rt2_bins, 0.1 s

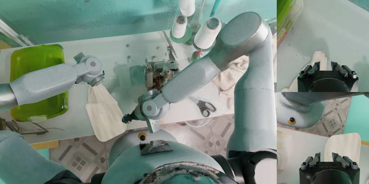R 213 82 20, -2 43 -90, -24 87 42, 33. L 444 202 23, 23 9 -97, 49 -87 4, 33. Camera 114 36 981, 23 -3 -97, -14 -99 0

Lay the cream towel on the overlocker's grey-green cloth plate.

0 128 128 127 128 128 128 176 129 129 127 128 128 128 175
